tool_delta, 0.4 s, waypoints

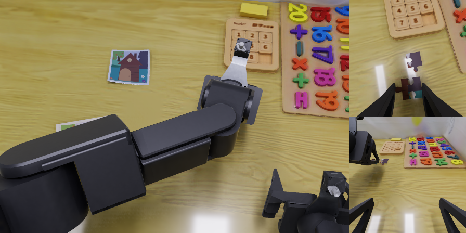R 218 682 262, 6 36 93, 100 3 -8, 100. L 109 716 440, 17 82 55, 96 0 -29, 39. Camera 760, 0 87 49, 100 0 0

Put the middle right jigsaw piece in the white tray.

R500500500500500500501 L435362434507502491495
